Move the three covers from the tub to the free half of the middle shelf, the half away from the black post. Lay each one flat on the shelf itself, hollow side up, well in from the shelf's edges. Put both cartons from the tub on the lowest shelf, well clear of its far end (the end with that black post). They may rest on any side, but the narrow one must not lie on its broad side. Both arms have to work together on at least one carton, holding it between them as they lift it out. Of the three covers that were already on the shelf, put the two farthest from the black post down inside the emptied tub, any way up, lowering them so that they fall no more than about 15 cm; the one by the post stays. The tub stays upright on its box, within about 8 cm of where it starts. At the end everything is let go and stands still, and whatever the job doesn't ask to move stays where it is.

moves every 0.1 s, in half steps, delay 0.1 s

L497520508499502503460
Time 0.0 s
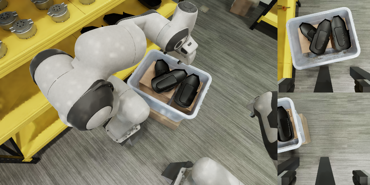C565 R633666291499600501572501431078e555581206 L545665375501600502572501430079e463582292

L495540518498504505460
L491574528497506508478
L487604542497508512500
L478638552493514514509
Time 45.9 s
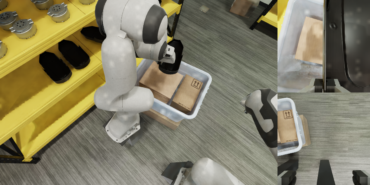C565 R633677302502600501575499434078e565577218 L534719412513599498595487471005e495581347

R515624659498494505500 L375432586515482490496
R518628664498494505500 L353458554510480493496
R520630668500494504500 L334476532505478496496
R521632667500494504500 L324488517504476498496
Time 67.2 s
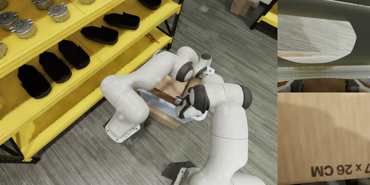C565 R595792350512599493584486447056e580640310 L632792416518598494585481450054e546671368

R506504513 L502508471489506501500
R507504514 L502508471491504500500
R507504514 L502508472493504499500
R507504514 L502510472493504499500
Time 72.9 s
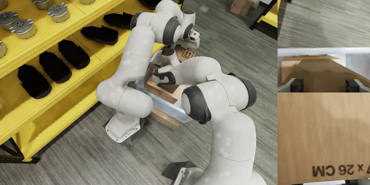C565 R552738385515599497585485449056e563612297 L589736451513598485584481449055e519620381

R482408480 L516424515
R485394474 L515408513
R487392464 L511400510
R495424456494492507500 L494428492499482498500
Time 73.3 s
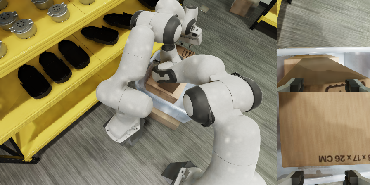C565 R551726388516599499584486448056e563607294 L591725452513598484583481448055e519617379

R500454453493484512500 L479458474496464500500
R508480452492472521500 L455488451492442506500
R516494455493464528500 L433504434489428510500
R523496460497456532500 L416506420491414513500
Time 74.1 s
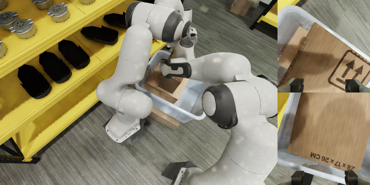C565 R560720386491599506599510486056e578601290 L573724433512598482597493524055e515600367

R519494460527452525500 L401488403503394516500
R518500458530454517500 L401490403505392515500
R518504458534456511500 L402490405507392514500
R518506458536460501500 L405488408507394510500
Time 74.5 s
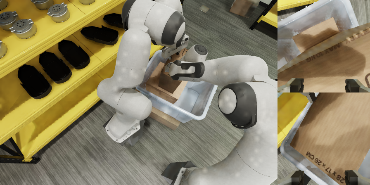C565 R565720386481596518598518510056e586600288 L561725421509599487576502565055e513592358

R518508458538462495500 L409486410508398507500
R514512460535468490500 L416488420509410505500
R512516464533472486500 L423492430510418502500
R508520470529480486500 L437498446509434500500
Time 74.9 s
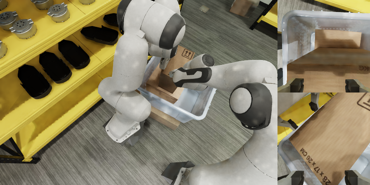C565 R571721385481591537595508529056e592600287 L548726406508599493534504594055e510586349

R502522477525484488500 L447504459508448498500
R498518477515488490500 L467500478508466498500
R496516478508492494500 L482494495507480497500
R496512478502494495500 L495488504507488497500
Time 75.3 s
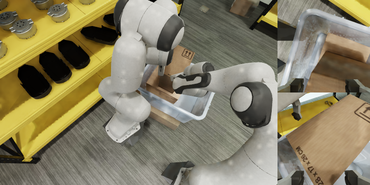C565 R572722385482588544594502533056e593601288 L542728401508599494520504598055e509584346

R493508477500494496500 L500486509507490497500
R493508477498496496500 L500486509507492497500
R493508475 L500486509507492497500
R492508477 L498488505505494497500
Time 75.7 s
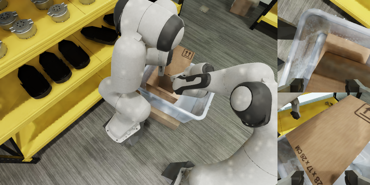C565 R572723384483588544594501534056e593602288 L543727402510599496517502598055e509584346

R494504483 L496492502
R495500489 L497496499
R498494496
R502492499
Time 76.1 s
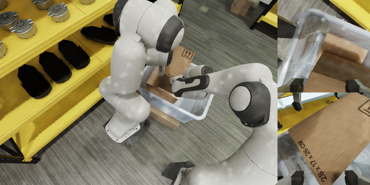C565 R571724382483588544593501535056e593601288 L542726402510599498516501599055e508584345

R502492499
R502494499
hold
hold
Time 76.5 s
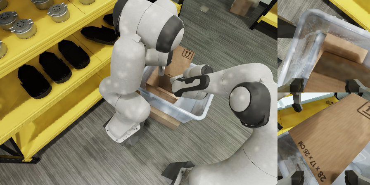C565 R571723382483588544593500536056e592601288 L542726402510599498516501599055e508583345

hold
hold
R505518502500500500519 L503516505500502500521
R511534504501502502519 L507528510501502502521
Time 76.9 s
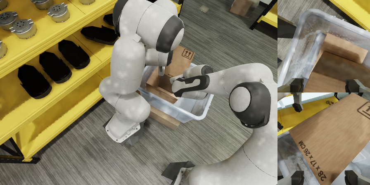C565 R571723382483588544593500536064e592601288 L542726402510599498515501599066e509584345

R511554504503502501511 L508550512501504502510
R508572507 L508570512
R501586511 L510586511
R496592515 L510594513
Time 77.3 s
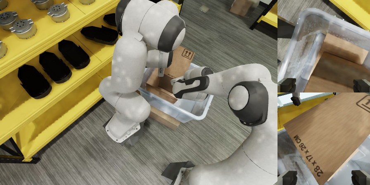C565 R573729380484589543594500534075e593604290 L542730402510600499516499599076e511586348

R497584521 L510588517
R497574526 L511580519
R498552529 L511558519
R498534529 L513540518
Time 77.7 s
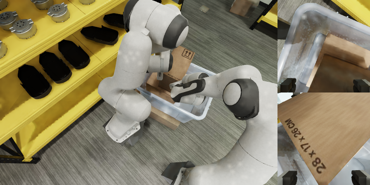C565 R573739379484589543594500534075e593610295 L541740402508600499516500599076e515591355

R496520533 L521526517
R491514537 L528516513
R488514539 L532514511
R486516540 L536516510
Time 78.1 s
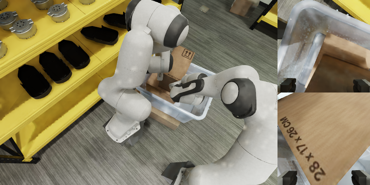C565 R572739381484588544594500535075e593612296 L543741403509600499517500599076e516593357

R489518534 L530516508
R494520529 L527518505
R499522525 L520520506
R500522522 L517520508
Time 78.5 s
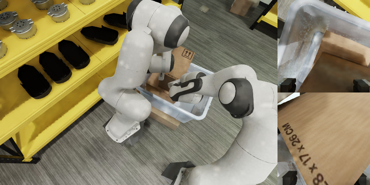C565 R571739383484588544594499535075e592612297 L544741403509600499518499598076e517593357

R500520522 L517520508
R499520521 L517520508
R498518519 L514518507
R498514514 L512514503
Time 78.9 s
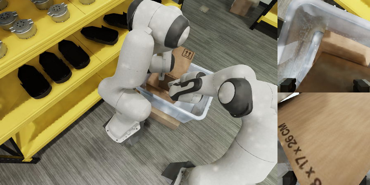C565 R571740384484588545594499535075e592613298 L545742404509600499517499599076e517594358

R496510511 L511510499
R495510509 L507504497
R494510507 L506502495
R494508507 L506502495
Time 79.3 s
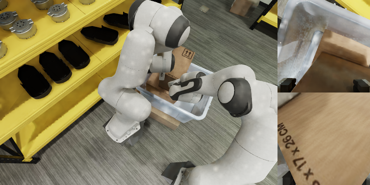C565 R571740385484588545594499535075e592614298 L546743404509600498517500599076e518595359

R494508507 L506500495
R494508507 L506500495
R494508507 L505500496
R494508507 L505500496
R494508507 L505500496
R494508507 L505502496
R494508507 L505500496
R494508507 L505502496
R487502510 L506494495
R478494515 L506488495
R472480520 L501474497
R463468524 L497462499
R451448528503500501500 L489442501502500499500
R441430530504500500500 L484424499
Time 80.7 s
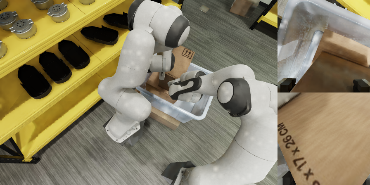C565 R570740386484588544594499535075e591613298 L545743406509600498515501599076e517594359

R429408533507500501500 L477402498503502496500
R421392535507498501500 L469386495
R412378533507496501500 L456374492502502495500
R404372530507496501500 L447366490501502493500
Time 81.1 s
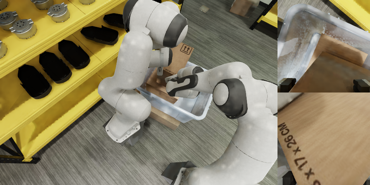C565 R564731391484587546594498535075e585609296 L540734411510599499514500599076e512590354

R398370528508494503500 L442364485501500493500
R397374525508494503500 L438366481503500492500
R394380524508492503500 L434372478503498492500
R391384523507490501500 L432378477502498490500
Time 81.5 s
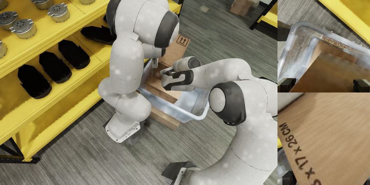C565 R554716396483586548593497537076e578603291 L529718416513599501512498599076e501582344

R385392523505490502500 L425388473500496491500
R382398522506488504500 L421396473499496494500
R377408521504488505500 L416406471500494496500
R375416521503488505500 L413416470498494496500
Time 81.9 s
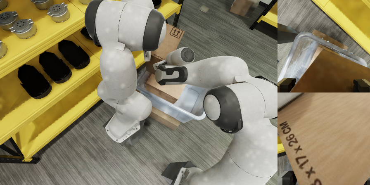C565 R540703400481585549591497541076e572599288 L515705419515599501508498600076e491577335

R370426519500488504500 L409428468497492499500
R367434519498488505500 L407436467496494500500
R365444518496490506500 L405448467493494503500
R363452518494490507500 L405456467491496504500
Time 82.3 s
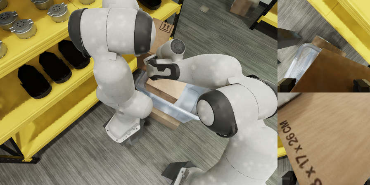C565 R522695402477587544588500547076e566599287 L496697420513599499502501600076e484576328

R363470518491494509500 L406472469488498508500
R362486517487496510500 L407486471485502511500
R367508514484502514500 L416506471481508516500
R373524512482506517500 L423522472478512519500
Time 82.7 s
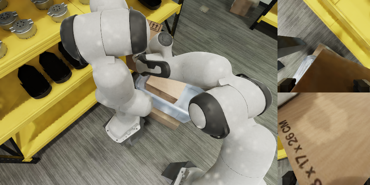C565 R508694402474589537588505548076e561601288 L481695419507600494499506600076e481576327

R390538510480510523500 L441540473474516521500
R402546509479512525500 L453552471472518520500
R417550506480514527500 L468562471472520520500
R426550506480516527500 L476564467472520520500
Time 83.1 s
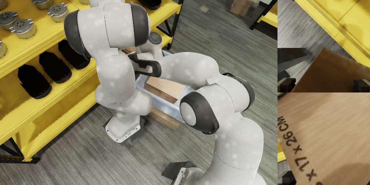C565 R496703400470591527589517543076e557607292 L470702419495599483502517599076e483577335

R434550505482516526500 L481568465471520518500
R438552505482516528500 L484570461471518518500
R444552504484514527500 L487572458474518519500
R450554506486512527500 L490574456474516519500
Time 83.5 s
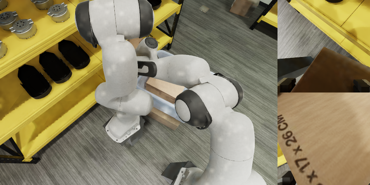C565 R489716397463591518589530533076e556616297 L465714418483594472508530595076e487582349

R455556508490512525500 L494576454477514517500
R456556510492510526500 L494576454481510516500
R459556511496508524500 L494578454484508514500
R459554513500506522500 L491578453488504512500
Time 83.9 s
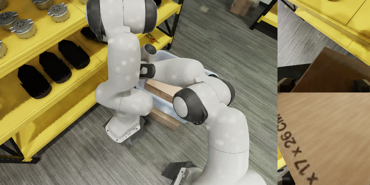C565 R486728394458590512588538528076e556623301 L463725416476591466509537592076e490587358

R462554513503502521500 L490578451490502511500
R463552515507500519500 L489578450491500509500
R465550514510494515500 L489578448494496507500
R466548516513492514500 L488578446497492504500
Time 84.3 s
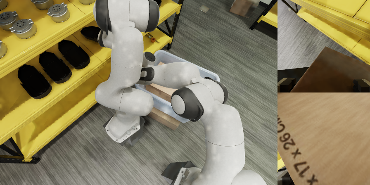C565 R484741391455589509587541527076e556632305 L460737413472589463506540591076e493594368

R466544516517486512500 L488574442502486499500
R466540516519482508500 L487572440505480496500
R468528517521478508500 L491562440507474492500
R471520518522474505500 L493552439511472490500
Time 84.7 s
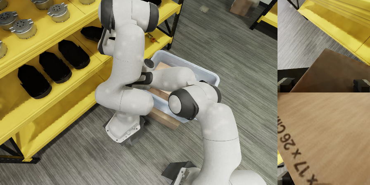C565 R483753389453588508584541536076e555640307 L457750408475589462498539592076e492601376

R471508518524474504500 L497540442514472491500
R473502517526472503500 L501530442515472490500
R473498517526472503500 L505522445515472490500
R473496517525472501500 L508518447517472490500
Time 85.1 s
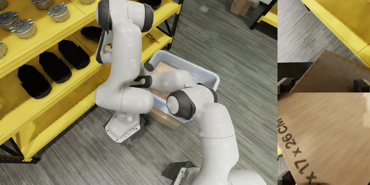C565 R483760388455589509579536550076e555646308 L454757403483592465487533594076e488606380

R471492518523472502500 L509516449517474490500
R468490517524472504500 L510516451518474491500
R466490518524472504500 L509514454516474492500
R466490518524472504500 L511514457516474492500
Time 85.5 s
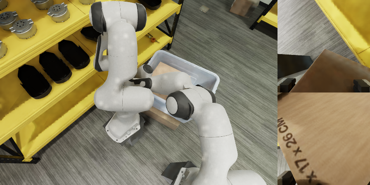C565 R483764388456589510572529563076e555650308 L453762399491595471474525593076e481608381

R463488520524472504500 L510512460516474492500
R461488521524470504500 L512512464518476491500
R458486520524470504500 L509510467518476491500
R457486521522470505500 L510510469519476493500
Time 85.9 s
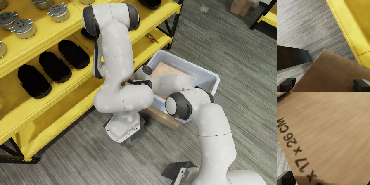C565 R483768390457590511564521574076e555654309 L452766396498598478462519590076e472611382

R454486520522472505500 L509508472519478493500
R452486520522472505500 L509508476521478492500
R451488519521472508500 L509508478521478492500
R449490519521472508500 L508508479520478491500
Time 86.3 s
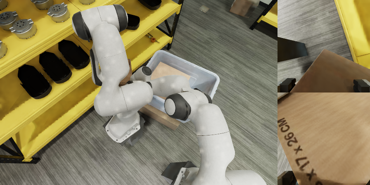C565 R482771391457589513554514583076e555658309 L451770394503599487451513586076e460614381

R447490519519474508500 L507508481520480491500
R446492517519474508500 L508508483522482490500
R444494518519474508500 L507510486524484491500
R443494516518474509500 L506510488524486489500
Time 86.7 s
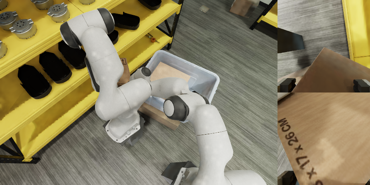C565 R481774393456588515544507590076e554664308 L449773392509600497440508579076e447619377

R440498513515476508500 L504514489525488488500
R437500512513476509500 L500516491525488488500
R434508509513476509500 L493524486525488488500
R432518506513476509500 L487534482525490488500
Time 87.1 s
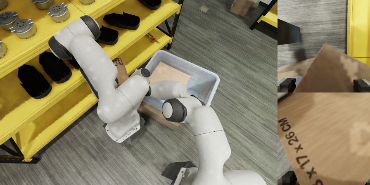C565 R477777395453587515534502594076e553672306 L446777390514599508431503572076e432627369

R438530496508478507500 L486544476520494491500
R446538488505482506500 L488552470514496493500
R456536487502488504500 L494550469509500496500
R465530488502490504500 L499544474505504497500
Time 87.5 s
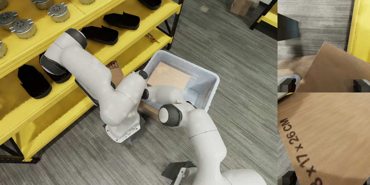C565 R473786392452587511526502597076e549681303 L442786385517597515425503566076e421637361

R470518492500492504500 L500532478504506498500
R469506495500494504500e467532472 L500524480502508499500
R470498497500496504500 L499510485503510501500
R472498491 L500500487503510501500
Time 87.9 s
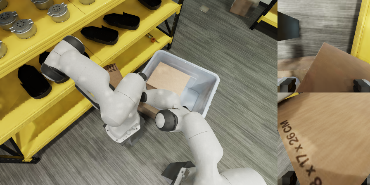C565 R472789392452587511524501597076e547687299 L442791383519597515424505565076e418643359

R475500490 L501494488504512503500
R478502486498498505500 L502490490504512503500
R481502487496498506500 L504490489503512501500
R479500488496498506500 L504490489503512501500
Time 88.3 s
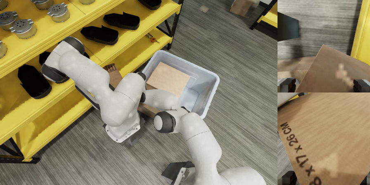C565 R471788392452587511523501597076e545688298 L442792383519597515425504566076e417644359

R479500488498498505500 L504490489503510501500
R482504486 L507490492503506501500
R488510484 L509488496
R492512484 L513488498
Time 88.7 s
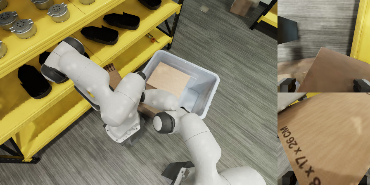C565 R470787393451587511523501597076e544688298 L440792382518597515426503567076e417644358

R493512486 L514488498
R493512486 L514488498
R493510486 L514488498
R493510486 L514488498
R493510486 L514488498
R493510486 L514488498
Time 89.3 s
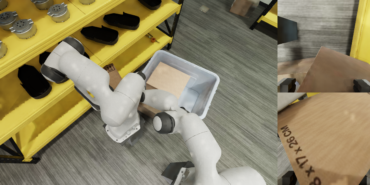C565 R470788392451587511523501597076e544688298 L440792382518597515426503567076e417644358

R492508488 L514488498
R492506488 L514488498
R492506488 L514488498
R492508488 L514488498
R492508488 L514488498
R492508488 L514488498
R493508486 L514488498
R493510486 L514488498
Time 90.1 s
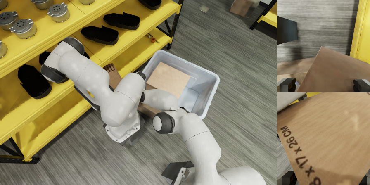C565 R470787392451587511523501597076e544688298 L440792382518597515426503567076e417644358

R493510486 L514488498
R494508487 L514488498
R494508487 L514488498
R522480496498500501500 L508496498
R552450507502500499500 L502504499
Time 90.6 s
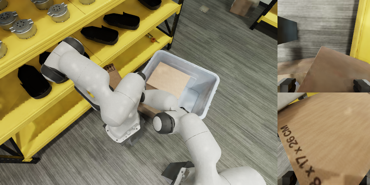C565 R471789391451587511523501597076e546685300 L440792382518597515426503568076e417644358

R575412509 L507502506501498497500
R596372510499498498500 L509498514499490498500
R618334511495498498500 L510496526498482496500
R638316506494500496500 L510494535496476495500
